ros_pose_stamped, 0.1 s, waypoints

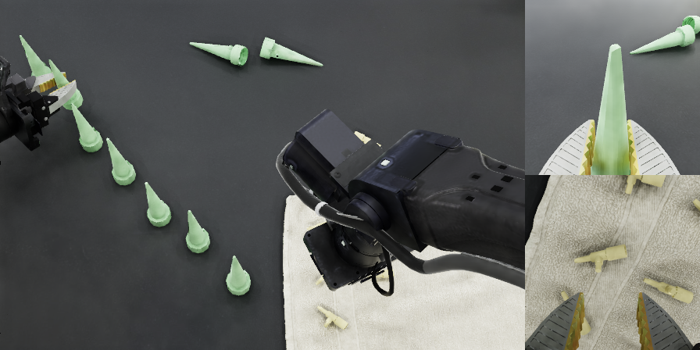R 216 -92 80, 11 6 -99, 41 -91 -1, 27. L 498 276 71, 69 -69 -23, -71 -71 -1, 17. Camera -15 1 716, 48 0 -88, -4 -100 -2
right_pose: {position: {x: 0.2156, y: -0.0925, z: 0.0804}, orientation: {x: -0.975, y: -0.211, z: -0.061, w: 0.016}}
right_gripper: {position: 0.0267}
left_pose: {position: {x: 0.4976, y: 0.2757, z: 0.0713}, orientation: {x: 0.722, y: -0.304, z: 0.577, w: 0.233}}
left_gripper: {position: 0.0165}

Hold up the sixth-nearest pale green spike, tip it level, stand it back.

right_pose: {position: {x: 0.2514, y: -0.1021, z: 0.0776}, orientation: {x: -0.996, y: -0.041, z: -0.072, w: -0.021}}
right_gripper: {position: 0.0279}
left_pose: {position: {x: 0.4964, y: 0.2861, z: 0.0448}, orientation: {x: 0.739, y: -0.286, z: 0.565, w: 0.231}}
left_gripper: {position: 0.0000}
